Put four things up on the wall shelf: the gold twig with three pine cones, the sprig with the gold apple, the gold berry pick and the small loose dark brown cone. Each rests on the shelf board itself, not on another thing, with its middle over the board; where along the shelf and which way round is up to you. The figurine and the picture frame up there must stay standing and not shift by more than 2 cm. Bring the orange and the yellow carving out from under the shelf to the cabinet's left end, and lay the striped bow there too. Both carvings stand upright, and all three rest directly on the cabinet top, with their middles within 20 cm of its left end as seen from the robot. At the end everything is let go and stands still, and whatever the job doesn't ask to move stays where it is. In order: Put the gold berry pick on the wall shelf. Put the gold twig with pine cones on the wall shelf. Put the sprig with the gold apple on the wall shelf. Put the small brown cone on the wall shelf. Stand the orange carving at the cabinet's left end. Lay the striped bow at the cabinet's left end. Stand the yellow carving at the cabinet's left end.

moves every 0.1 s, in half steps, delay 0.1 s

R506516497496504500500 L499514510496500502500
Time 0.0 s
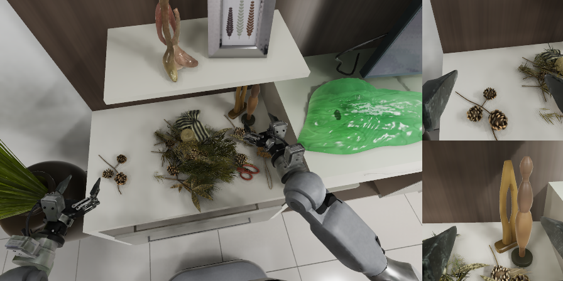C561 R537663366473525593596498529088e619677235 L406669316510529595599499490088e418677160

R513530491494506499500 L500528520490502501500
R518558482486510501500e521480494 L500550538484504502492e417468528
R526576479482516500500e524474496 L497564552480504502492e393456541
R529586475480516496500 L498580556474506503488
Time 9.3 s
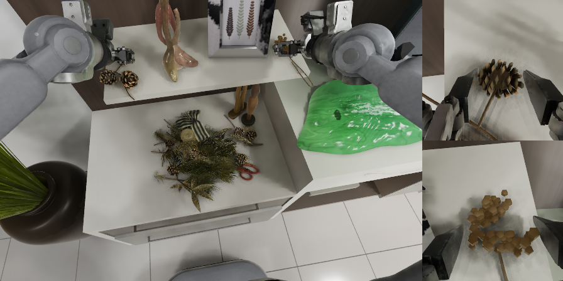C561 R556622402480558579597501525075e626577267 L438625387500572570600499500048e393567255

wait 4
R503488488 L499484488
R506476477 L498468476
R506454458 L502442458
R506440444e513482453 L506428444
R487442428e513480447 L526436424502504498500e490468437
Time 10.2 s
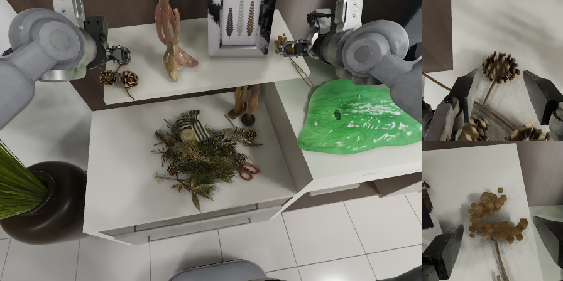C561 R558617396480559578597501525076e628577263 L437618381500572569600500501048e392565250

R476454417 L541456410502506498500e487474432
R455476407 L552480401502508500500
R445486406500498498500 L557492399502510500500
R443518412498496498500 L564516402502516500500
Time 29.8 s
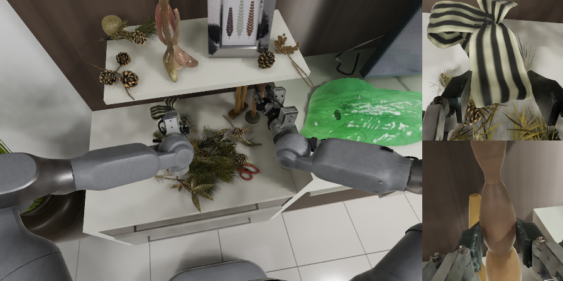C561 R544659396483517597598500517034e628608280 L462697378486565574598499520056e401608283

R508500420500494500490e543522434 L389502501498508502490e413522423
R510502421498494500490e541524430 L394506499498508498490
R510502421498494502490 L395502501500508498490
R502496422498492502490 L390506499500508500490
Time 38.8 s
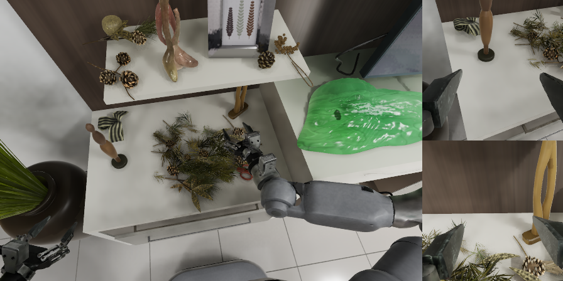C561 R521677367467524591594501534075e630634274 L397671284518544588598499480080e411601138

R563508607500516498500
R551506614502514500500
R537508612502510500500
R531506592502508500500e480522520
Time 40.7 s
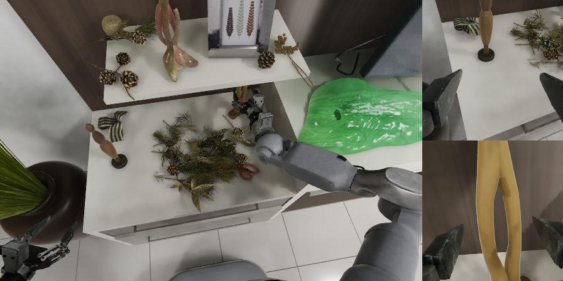C561 R532683414478513597598500522075e616644287 L397671284518544588598499480080e411601138

R493502548e472520517
R494498544e474518513
R498500524502502500460
R501502508500500500460
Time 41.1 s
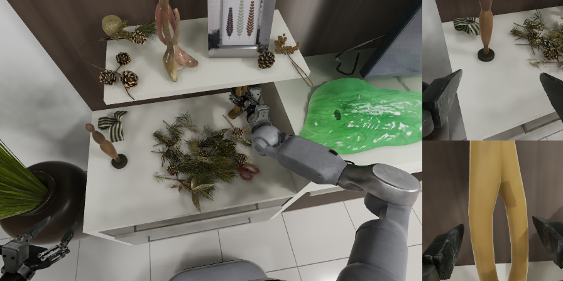C561 R530684423478512597598500522070e611647290 L397671284518544588598499480080e411601138

R500500500500500500460
R502500500500500500460
R502500500500500500460
R500500500500500500460
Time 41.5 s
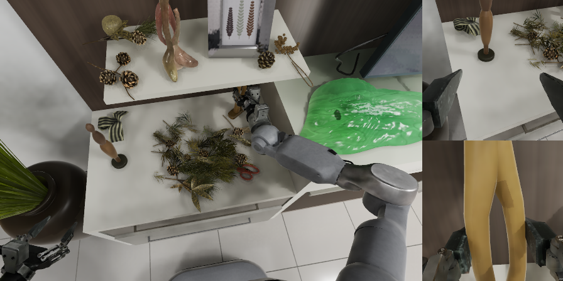C561 R530684423479512597598500522050e611647290 L397671284518544588598499480080e411601138

R500482500
R500466500
R500432502
R500404504
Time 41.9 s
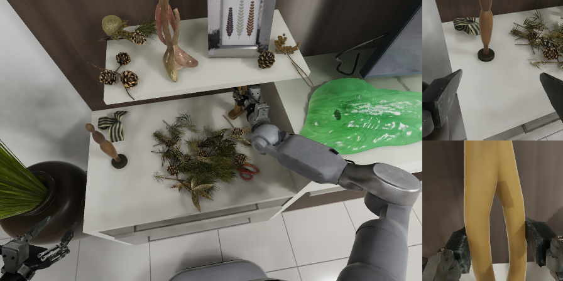C561 R530682423479514597598499522050e612646290 L397671284518544588598499480080e411601138

R499406506
R500426504
R500460502
R500478502
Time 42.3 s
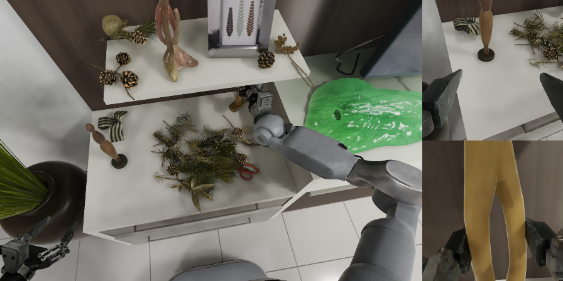C561 R530669423479513597598500522050e614641290 L397671284518544588598499480080e411601138

R500490502
R500490502
R500492502
R500494500
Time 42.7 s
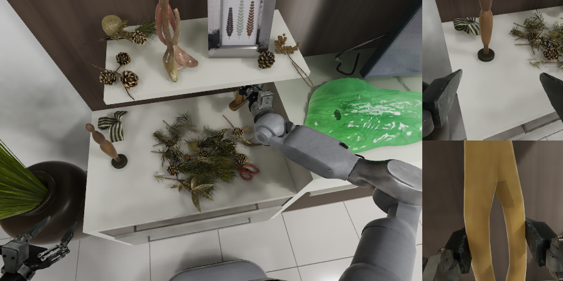C561 R530667423479513597598500522050e614641290 L397671284518544588598499480080e411601138

hold
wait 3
R504498480
R508498459500498500490
R512500423500494500490
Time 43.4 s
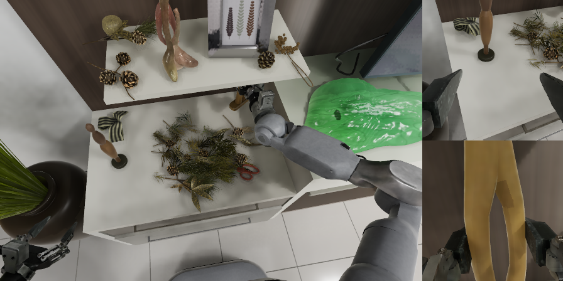C561 R531666421479512597598500522050e616640288 L397671284518544588598499480080e411601138

R517504395500494500490
R518506379498494500490
R517506377498492500490
R517504377500492500490e556482419
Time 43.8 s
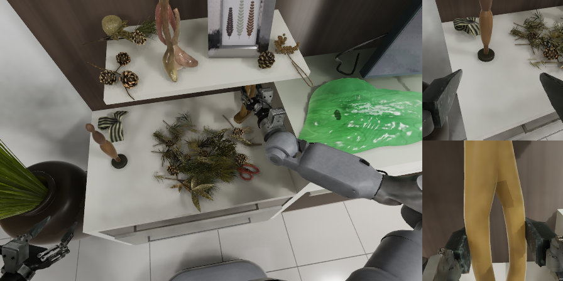C561 R535665402475512596597500525050e627636277 L397671284518544588598499480080e411601138

R519506377498492500490e553478417
R517504375498492500490
R517498377498492500490
R489480388498486500490
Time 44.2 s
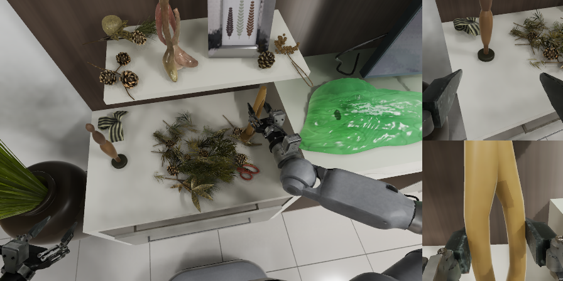C561 R539664378471511595596500530050e636631262 L397671284518544588598499480080e411601138

R466460398498480500490
R433440425500474500490
R417436447500474498490
R399448464502476500490
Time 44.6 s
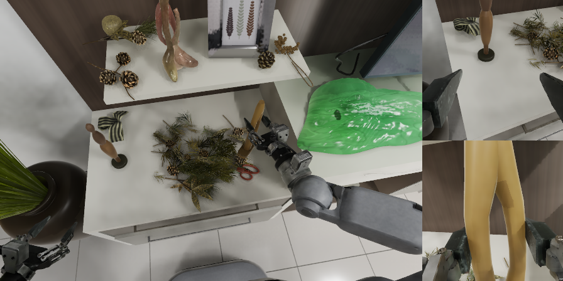C561 R531656361458513590590500543050e641624254 L397671284518544588598499480080e411601138

R387468466502476502490
R377490467500478502490
R376496469500478500490e459568570
R374500469500478500490e450572571
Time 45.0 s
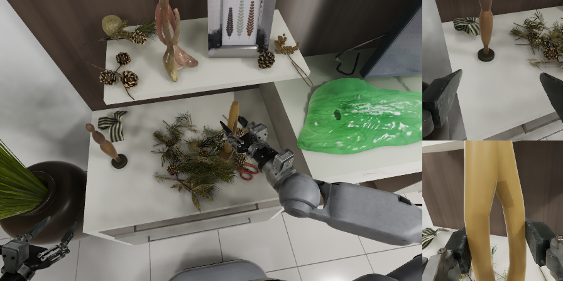C561 R509651355445513582583500556050e636630263 L397671284518544588598499480080e411601138

R380504472500480502490
R380504472500480502490
R378504471500480502490
R378502473500480500490
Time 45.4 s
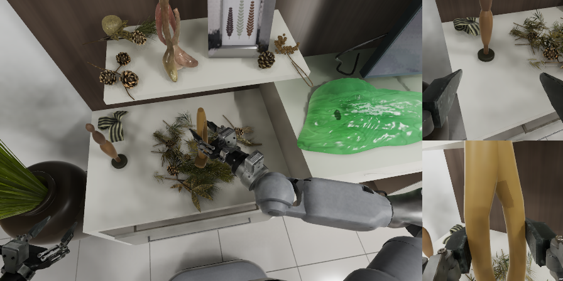C561 R485651349434512574574500567050e625642276 L397671284518544588598499480080e411601138

R378504471500480500490
R378502471500480500490e418552554
R378506469500478500490e415552548
R380508472500480502490
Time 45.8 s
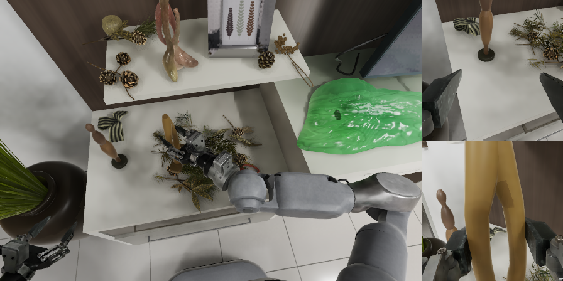C561 R461651343424512564564499577050e610651289 L397671284518544588598499480080e411601138

R382518472500482502490
R383528468498484500490
R385536466498486500490
R389544465500486498490
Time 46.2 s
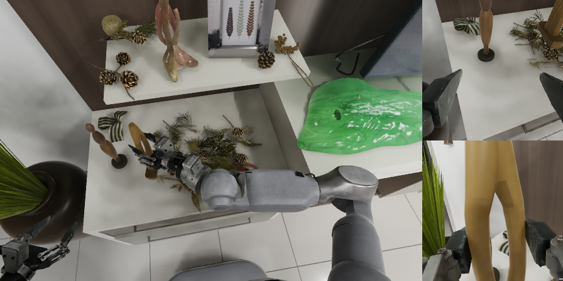C561 R439655338417512555555500584050e593658296 L397671284518544588598499480080e411601138

R391552463500488498490e407546507
R395560463500490500490e408550497
R398570459496492500490
R404576460496494500490
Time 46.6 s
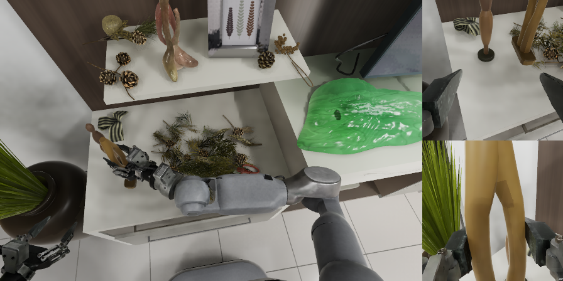C561 R418664332413511548549499587050e575665298 L397671284518544588598499480080e411601138

R406574460498492500490
R431574469498494498490
R458570482
R481558490
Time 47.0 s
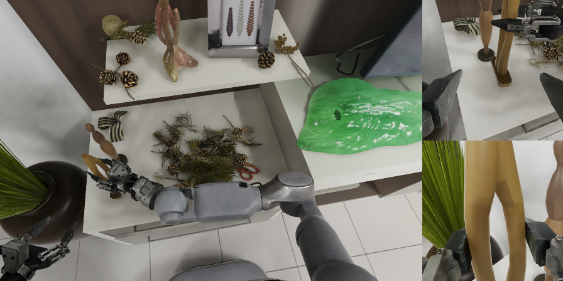C561 R402676326412511545545500589050e562670297 L397671284518544588598499480080e411601138

R491548491
R497528494500498500524
R497512492500498500524
R497504494500498500522
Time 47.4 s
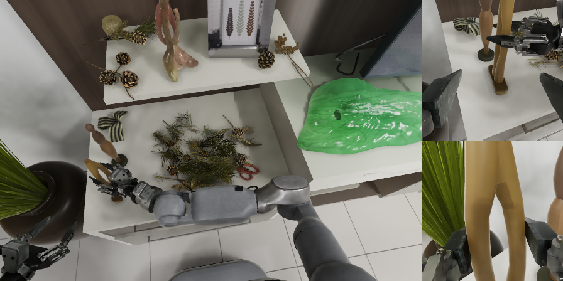C561 R401683325411512545545500589058e560673295 L397671284518544588598499480080e411601138

R499506494500500498509
R499506494
R499506494
R498506496
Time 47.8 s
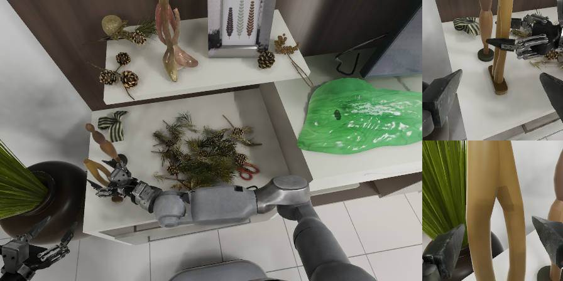C561 R401683325411511545545500589073e560673295 L397671284518544588598499480080e411601138

R498506496
R500504498
hold
hold
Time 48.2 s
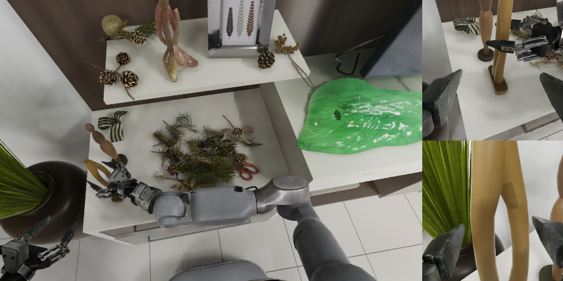C561 R400683325411512545545500589073e560673295 L397671284518544588598499480080e411601138

hold
R521498490
R540496480
R568490465
R587486453
R598474448
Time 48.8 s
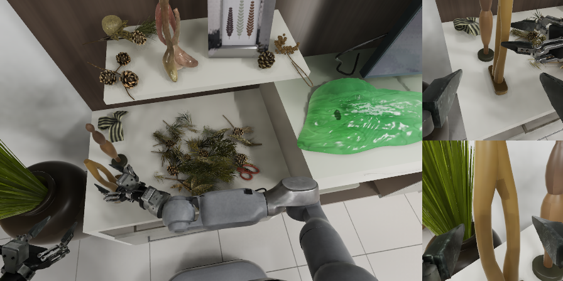C561 R410682320412512545546499589073e569672294 L397671284518544588598499480080e411601138

R600464446
R596448447
R594442447e591486471
R573448459e571488473
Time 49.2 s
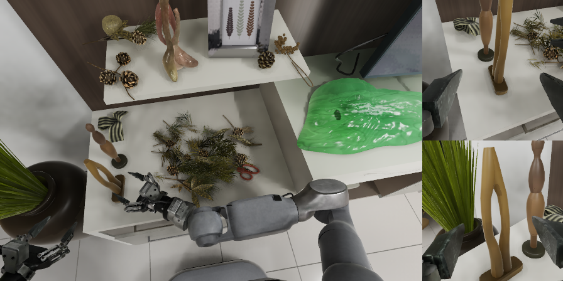C561 R429675311412512545545499589073e586670291 L397671284518544588598499480080e411601138

R553458471
R526478487
R509492495
hold
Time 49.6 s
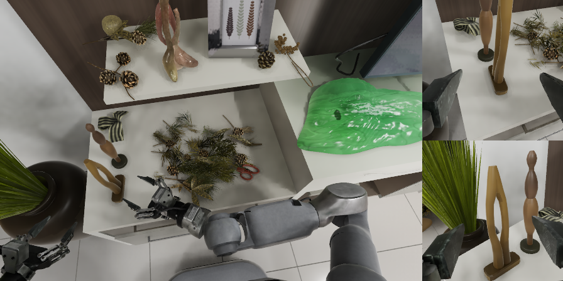C561 R438668306411512545545499589073e595668288 L397671284518544588598499480080e411601138

hold
hold
hold
hold
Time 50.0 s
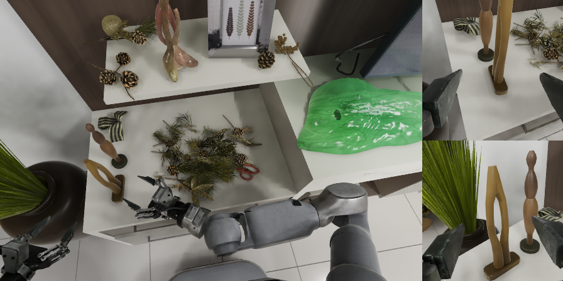C561 R438668306411512545545499589073e595668287 L397671284518544588598499480080e411601138

hold
hold
hold
hold
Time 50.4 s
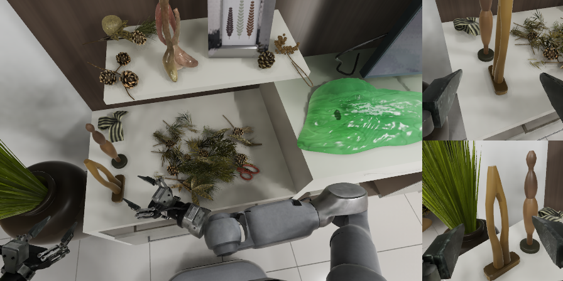C561 R438668306411512545545499589073e595668287 L397671284518544588598499480080e411601138

hold
hold
hold
hold
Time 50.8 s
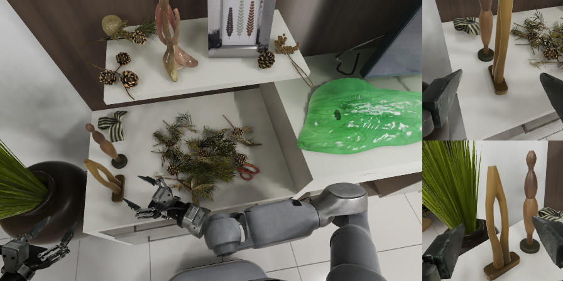C561 R438668306411512545545499589073e595668287 L397671284518544588598499480080e411601138

done
